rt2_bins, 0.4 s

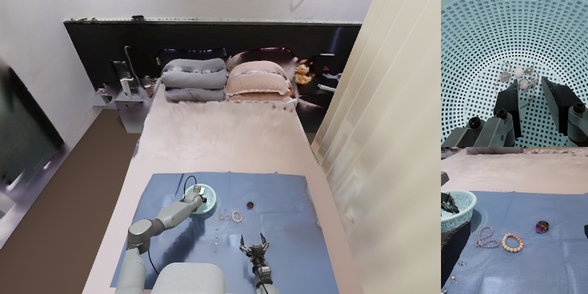R 427 -209 241, 96 14 -24, 14 -99 -2, 100. L 734 87 36, 50 -8 -86, -14 -99 1, 22. Camera -44 -68 1395, 68 3 -73, 4 -100 0

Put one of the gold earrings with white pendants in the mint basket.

0 128 128 128 128 128 128 0 128 128 128 128 128 128 228
